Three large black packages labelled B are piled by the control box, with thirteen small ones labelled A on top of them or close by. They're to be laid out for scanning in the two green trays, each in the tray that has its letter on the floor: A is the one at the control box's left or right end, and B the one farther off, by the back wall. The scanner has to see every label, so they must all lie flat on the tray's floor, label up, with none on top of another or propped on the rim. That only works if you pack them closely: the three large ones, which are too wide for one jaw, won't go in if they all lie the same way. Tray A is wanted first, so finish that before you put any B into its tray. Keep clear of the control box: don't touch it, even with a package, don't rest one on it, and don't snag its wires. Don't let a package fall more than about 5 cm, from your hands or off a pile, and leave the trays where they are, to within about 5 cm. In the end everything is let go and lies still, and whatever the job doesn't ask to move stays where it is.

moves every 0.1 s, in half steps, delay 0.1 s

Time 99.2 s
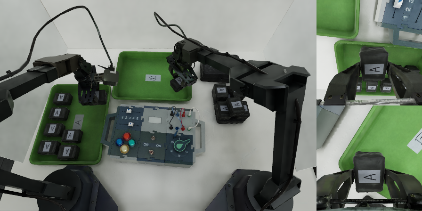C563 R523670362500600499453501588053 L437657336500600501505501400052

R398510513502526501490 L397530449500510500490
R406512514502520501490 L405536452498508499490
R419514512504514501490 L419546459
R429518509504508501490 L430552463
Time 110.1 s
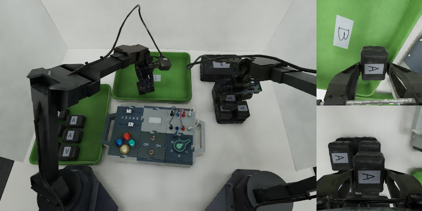C563 R570660335500600499400500507053 L485672360499600499528499404052

R353520563503568499490 L348464462503516499490
R352520565504572499490 L351468458503518499490
R357520562504572499490 L353474459503518499490
R360518561504572499490 L354480457503518499490
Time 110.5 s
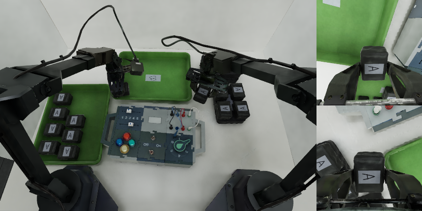C563 R547665346500600499414501552053 L459668353500600500515500401052

R369516558504566501490 L361486460501516498490
R373512553504558501490 L370490461501514498490
R381510549504550501490 L380494462501512498490
R387506545504544499490 L390498463500508500490
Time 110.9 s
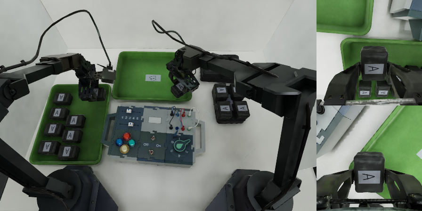C563 R526670355501600498445502584053 L435666347500600500503500400052

R397506540504534501490 L401508467500506500490
R404508538506526502490 L409518470
R416512534506516502490 L430534476
R424516529504510501490 L450550480
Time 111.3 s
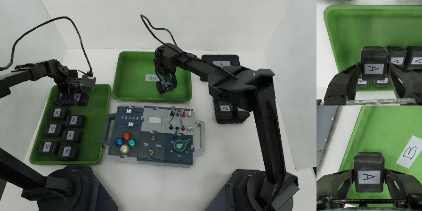C563 R510674361501600498466502594053 L417667342500600501499501400052

R440520521 L476562483
R452522515 L490564486
R467520510506498502490 L498558489
R478516507506498502490 L500552487
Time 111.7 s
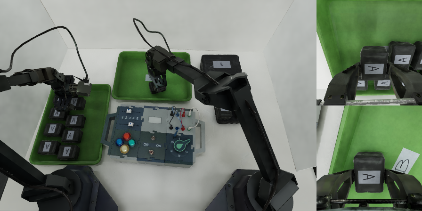C563 R503682364502600497470503595053 L412677342500600502499502400052

R481508506506496502490 L498540487
R481500506505496504490 L498532487
R484500503 L498522487
R485498501 L498516487
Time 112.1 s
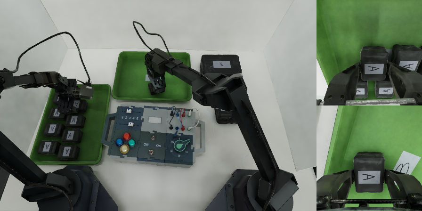C563 R502684365501600499470502595053 L412681342500600503499502400052

R486498497 L498510487
R486498497 L498510487
R488498498 L498510487
R489498496 L498510487
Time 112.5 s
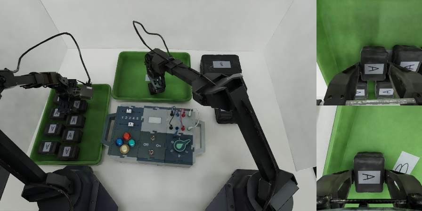C563 R502684365500600499470501595053 L412682342500600502499502400052

R488498498 L500506489
R488498498 L500504494
R489498496 L502502494
R489498496
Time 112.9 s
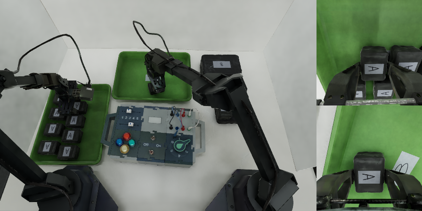C563 R502684366500600499470501595053 L412683340500600501500501400052

R488498498
R488498498
R489498496
R489498496502496501514 L500500500500502500514
R488498498502496501505 L499500502500502500506
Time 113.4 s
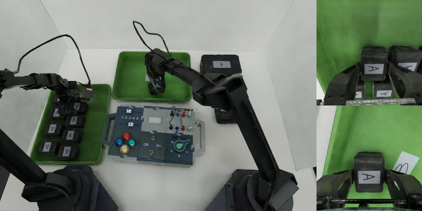C563 R502684366500600499470501595054 L412683340500600501499501400053

R488496498
R490490499
R491488501
R493488502
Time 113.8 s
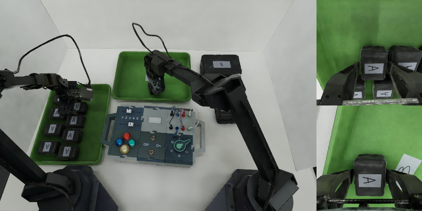C563 R501685365501600499470501595057 L412683340500600501499501400058

R497490503
R499472504 L499478502
R499452504 L501456503
R514430503502496501500 L525430513503500497500
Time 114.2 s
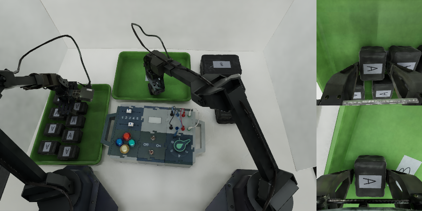C563 R501684364501600499469501595057 L413682339501600499499499400058

R530412500502494501500 L548412525506500496500
R575420492502478501509 L596420540506500483509
R612434488500462500509 L633434551505500472509
R646454490500446500505 L655446554503500461505
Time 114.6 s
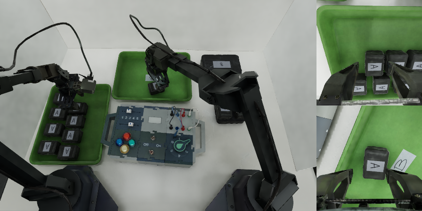C563 R508671362500600499453501588065 L426670343510600499499499400065

R661468489500436500500 L661452554503500455500
R657476483500428500500 L663458555503500450500
R652480479500424500500 L666464552501500448500
R650482478500424500500 L666464552501500448500
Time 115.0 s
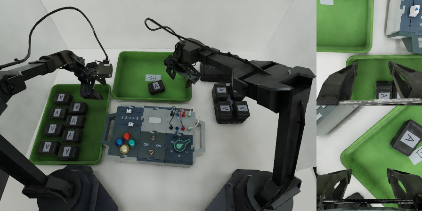C563 R531666360500600500421500562065 L449664350534594499499500400066

R650482476497426501500 L666464552501500449500
R650484476497434501500 L655464548501500456500
R648484476498442499500 L644466544501500462500
R627490477498462499500 L621468536501502473500
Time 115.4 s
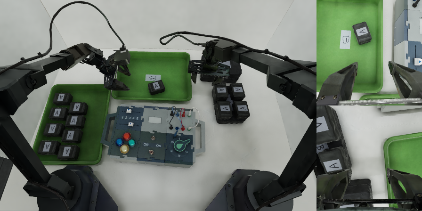C563 R558662356500600500401500511065 L479659360561580499500499400066

R605496478498478499500 L605472533503502480500
R567514483499492502500 L578476525502500488500
R542528489 L562478517
R520524492 L538484513
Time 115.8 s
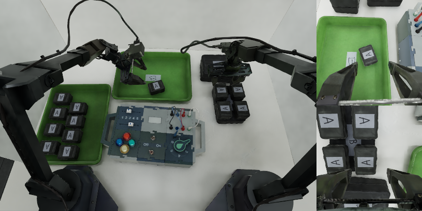C563 R571662354500600501400500500065 L491657363567575499499499400066

R513518492 L523486508
R509514493496504501500 L514488507
R509514493496504501500 L511486506
R509514493496504501500 L511486506
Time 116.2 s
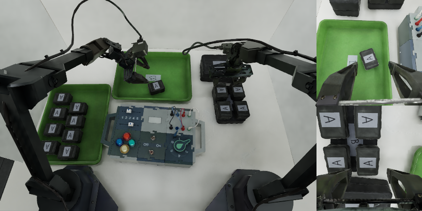C563 R572663354500600502400500500065 L494656364567574498499499400066

R509514493496504501500 L511488504
R509512493 L512490502
R506510494 L508490503
R503506497 L503492503
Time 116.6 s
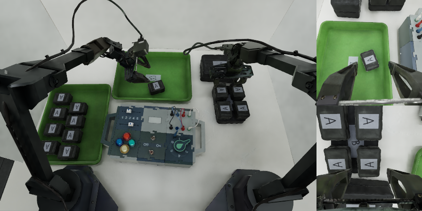C563 R573664353500600500400500501065 L495655364567574499499500400066

R501504498 L499496502
hold
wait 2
R500504500 L503506499498496512500
R501510498 L505514498494492523500
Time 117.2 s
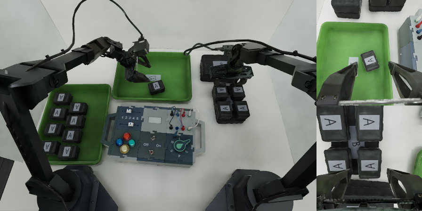C563 R573665353500600500400500501065 L495655364567574499500499400066

R499516497 L515528499494488542500
R499518497 L522538499491484556500
R499518497 L523546502493482563500
R501520498 L521556501492480565500
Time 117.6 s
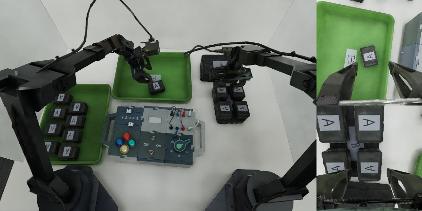C563 R573667353500600500400500501065 L497659364546589500513493401066

R500520500 L512554502496482560500
R500522500 L505548504499484557500
R501522498 L501550504501486547500
R501522498 L498550506501490539500
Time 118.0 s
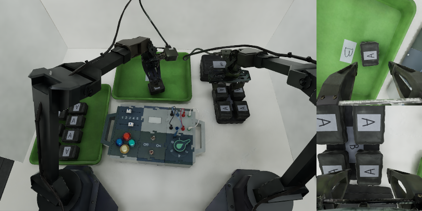C563 R573671352500600500400500501065 L501667364513599500529497404066

R500518500 L496558505500496523500
R501516503 L494560504500500511500
R502514501 L494556504
R501512503 L496550505
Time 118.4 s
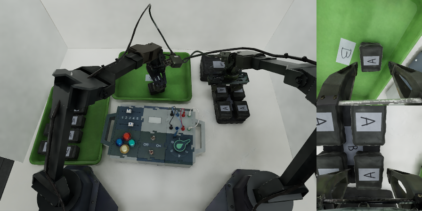C563 R572674353500600500400500501065 L501676364501600500532500405066

R499510502 L495540502
R501510503 L496532505
R501506503 L496520505
L494514504
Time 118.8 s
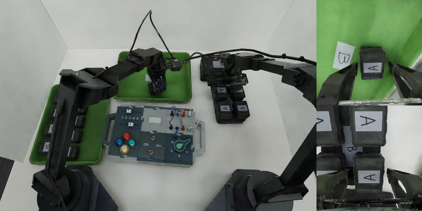C563 R572676353500600500400500501065 L502682365501600500532500405066

L496508505
L495508502
L494506504
L494506504
L497504503
L497504503
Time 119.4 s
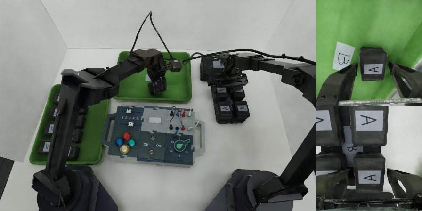C563 R573676353500600500400500501065 L501683365501600500532500405066

hold
hold
hold
hold
R500500500500500500469 L497500501500498500469
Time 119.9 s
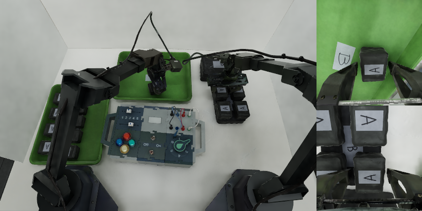C563 R573676353500600500400500501065 L501683365500600501532500405066

R500500500500500500469 L498500499500500500469
R500500500500500500482 L501500498500500500481
R500500500500500500483 L500500500500500500484
R500500500500500500483 L501500498500500500484
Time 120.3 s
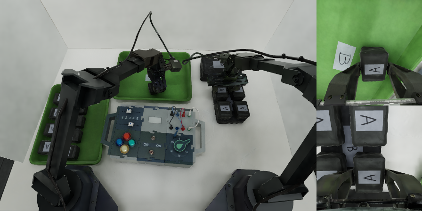C563 R573676353500600500400500501053 L501683365500600501532501405052

R500500500500500500483 L499500497500500500484
hold
R499500502
R498482499 L501484498
R497466501 L499466497
R482450504500504500490 L480444495
R463436515504510499490 L465424498503502499490
R421446521504526499490 L420428497503506499490
R387460526506538500490 L385440496503510499490
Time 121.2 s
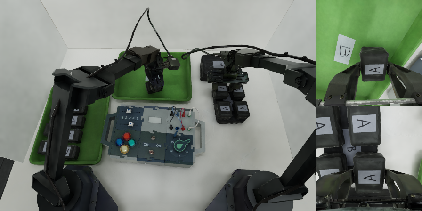C563 R570671353500600498400500509053 L497677364500600500531500405052

R361478528506552500490 L358458495503512499490
R353494525504562499490 L348466493503514497490
R356504524502568501490 L350472488503518499490
R360506523502570501490 L350476488503520499490
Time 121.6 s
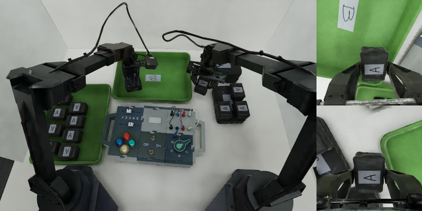C563 R549668357500600500411500546053 L472672362500600500522500402052

R369504522503566499490 L357478486503520499490
R374504521503562499490 L359480485501518498490
R381502520503554499490 L366480485501516498490
R386502517502548501490 L374482485501514498490
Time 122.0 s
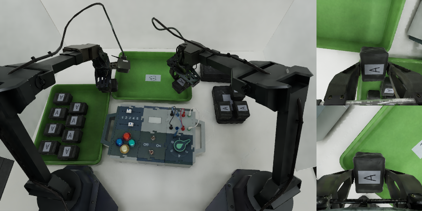C563 R527671361500600499440501580053 L446669360500600500509500400052

R395504516502540501490 L384486487501512498490
R402504514502534501490 L392488488501510498490
R414510510502522501490 L405498488501508498490
R423516509502514501490 L412508490
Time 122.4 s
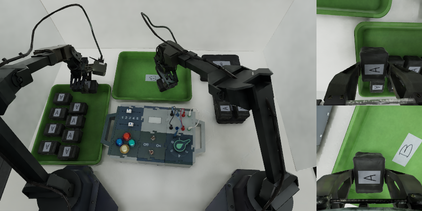C563 R511674364501600499464501593053 L425668358500600500501500400052

R440522507502506501490 L435528492
R454524505 L455546490
R470522502 L480562491
R478520501 L494566492
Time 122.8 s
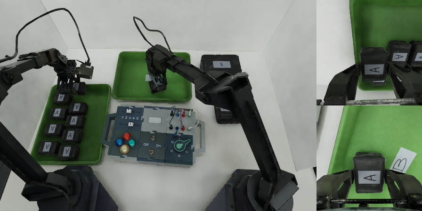C563 R503680365501600498469502595053 L413671358500600502500502400052

R483514500 L501558490
R485508501 L501552490
R485496501 L501540490
R486496497 L501534490
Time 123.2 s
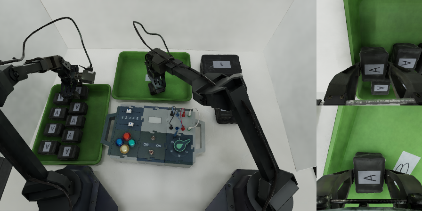C563 R502684365501600499470502595053 L413680358500600502500502400052

R488494498 L501524490
R489494496 L501518490
R489496496 L501512490
R489494496 L501510490
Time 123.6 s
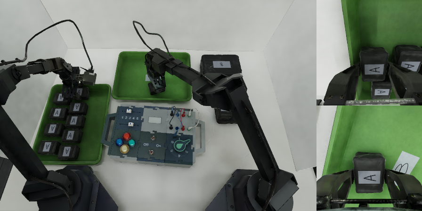C563 R502684366500600499470501595053 L413681358500600502500502400052

R489496496 L501510490
R489496496 L501508492
R492496497 L500506494
R498496499 L501502496
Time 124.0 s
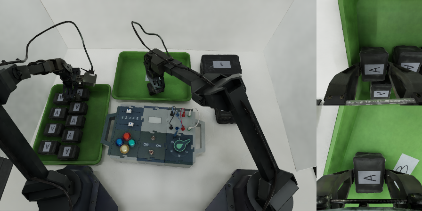C563 R501684365500600499469501595053 L413683357501600501499501400052

R501496503
R505496504
R505496504
R503496503
R503496503
R503496503
R503496503
R503498503
R503498503
R503498503
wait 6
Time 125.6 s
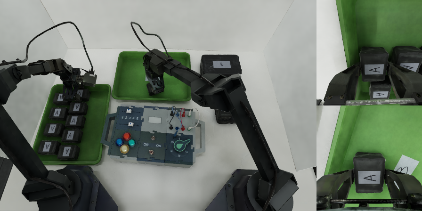C563 R501684365500600499468501595053 L413683357501600501499501400052

R498498499500500500514 L500500500500502500514
R500498500500500500505 L500500500500502500506
hold
hold
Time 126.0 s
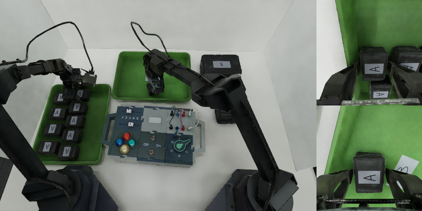C563 R501684365500600499468501595059 L413683357501600501499501400059

hold
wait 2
R499478502 L500480500
R499458502 L500458500
R520440498502498501500 L521430505
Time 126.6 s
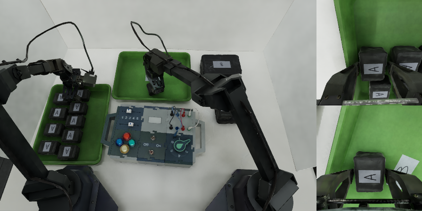C563 R501682365501600499469501595057 L413682356501600499499499400058

R539430497502494501500 L542410513503498497500
R582442489500478500509 L591416519505500485509
R620460485498466499509 L631426525505502474509
R645476481498452499505 L656440527505502461505
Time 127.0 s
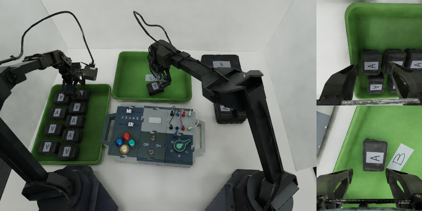C563 R509671364500600500460500592063 L422671356506600498499498400063

R652488477499444497500 L667448527505500455500
R652492473497434497500 L668452527505500449500
R648494471496430499500 L670454528504500446500
R650494472496428499500 L668456527504500446500
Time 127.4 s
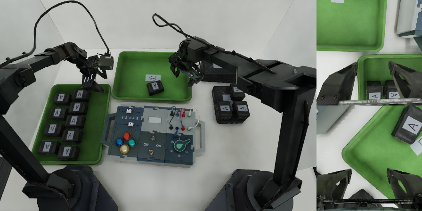C563 R535666361500600501429499570065 L449664359533594499499499400066

R648496471496428499500 L668464523501500448500
R650496472496432499500 L656468521501500456500
R648498471496434499500 L646472519501500462500
R644498470496442501500 L624476516501502473500
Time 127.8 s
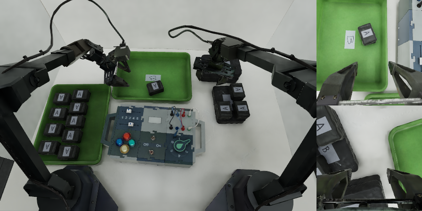C563 R561663358500600501405500530065 L476659362558581500500500400066

R642498471496450501500 L605478514500502481500
R619504474496468501500 L578480513500500489500
R597510477496482501500 L562484511500500494500
R557526482496492501500 L538490507
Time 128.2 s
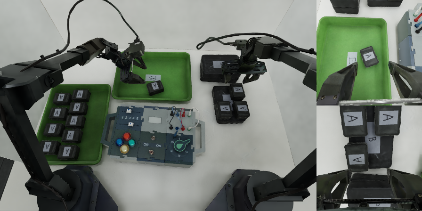C563 R587660354501600501400500502065 L492656364566575498499499400066

R528540487 L523492506
R508536488 L515494505
R500532489495498502500 L513494505
R498530487493498502500 L513494505
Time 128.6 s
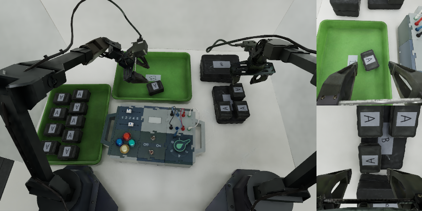C563 R591661354501600503400501501065 L493656364567575499498500400066

R498528487493498502500 L513492505
R498528487491498501500 L509496503
R498528489491498501500 L506498502
R497522490494498500500
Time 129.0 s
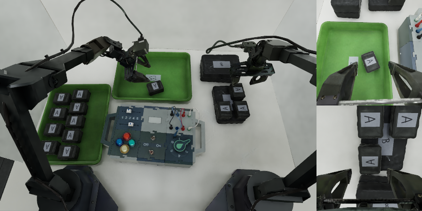C563 R591662354500600502400500500065 L495655364567574499499500400066

R498514493
R498506495
R499504497
hold
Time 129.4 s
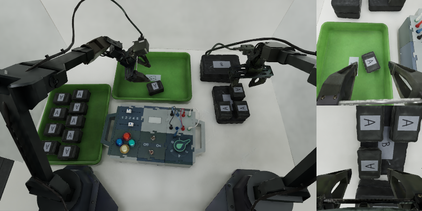C563 R591665353500600500400500500065 L495655365567574499499500400066

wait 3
R500506500 L503508499498496512500
R501512498 L504518495494492523500
R501514498 L512532496492486542500
R501516498 L516540497491482556500
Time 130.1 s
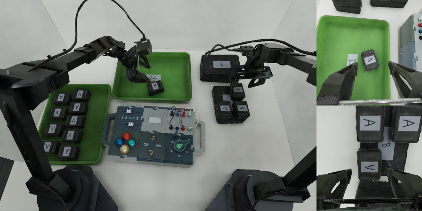C563 R591666352500600500400500500065 L495657364560580499504496400066

R500516500 L517546500493480563500
R501518498 L514546503495480564500
R500520500 L508542503498482561500
R500520500 L501536504499482557500
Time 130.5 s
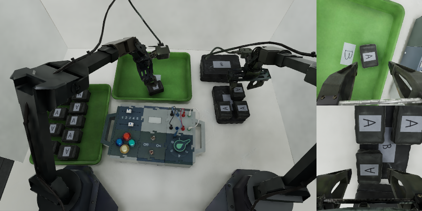C563 R590670352500600500400500499065 L499666364524597499524493403066

R500520500 L500536506501486545500
R500520500 L497540508503490535500
R500518500 L495546507503496520500
R500514500 L495550507503500510500
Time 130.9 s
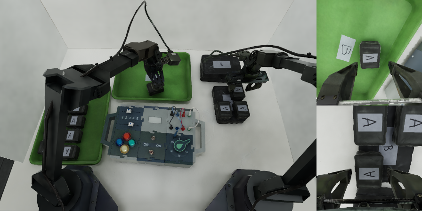C563 R590673352500600500400500499066 L500673363503600499533498406066

R499510502 L495544507
R501510503 L495538507
R501510503 L497526509
R501508504 L499520508
